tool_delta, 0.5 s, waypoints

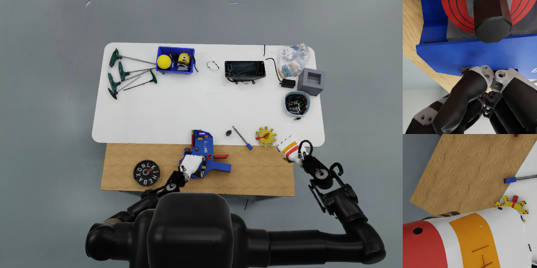R 353 1119 251, -18 98 -10, -47 0 88, 28, tips -41 126 185, -43 176 202, -46 125 145, -65 132 133, -87 137 128. L 22 1236 214, 67 74 -7, 12 -1 99, 13, tips 36 113 196, 39 163 207, 41 119 149, 61 124 139, 84 127 136. Camera 1306, 0 96 29, 100 0 0

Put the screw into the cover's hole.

R500500500500500500506l500500500 L503500503500500500487t500499500i500500500m500500500
